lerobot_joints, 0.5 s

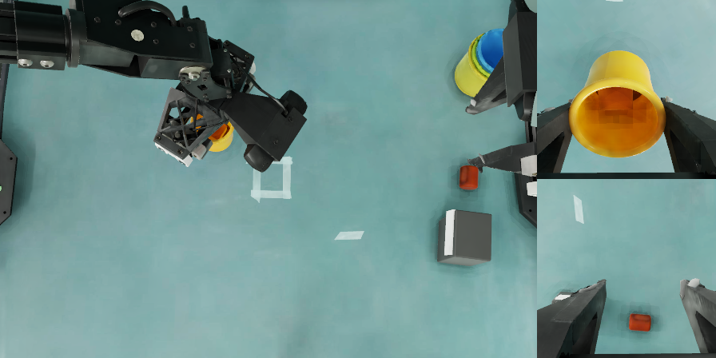R joints -2 -37 39 0 64 1, 8 -217 233, 3 40 -92, 100 -6 0, 48. L joints 10 15 13 0 63 43, 73 77 91, 0 2 -100, -84 55 1, 55. Camera -131 7 668, 21 -1 -98, -1 -100 1
{"right_j1.pos": -2.4, "right_j2.pos": -36.9, "right_j3.pos": 39.3, "right_j4.pos": -0.4, "right_j5.pos": 63.9, "right_j6.pos": 0.8, "right_grip.pos": 72, "left_j1.pos": 10.4, "left_j2.pos": 14.8, "left_j3.pos": 12.8, "left_j4.pos": -0.3, "left_j5.pos": 62.8, "left_j6.pos": 43.3, "left_grip.pos": 82}

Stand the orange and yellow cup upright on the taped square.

{"right_j1.pos": -2.4, "right_j2.pos": -36.9, "right_j3.pos": 39.3, "right_j4.pos": -0.4, "right_j5.pos": 63.9, "right_j6.pos": 0.8, "right_grip.pos": 72, "left_j1.pos": 4.1, "left_j2.pos": 23.8, "left_j3.pos": -1.0, "left_j4.pos": -0.5, "left_j5.pos": 66.7, "left_j6.pos": 43.3, "left_grip.pos": 20}
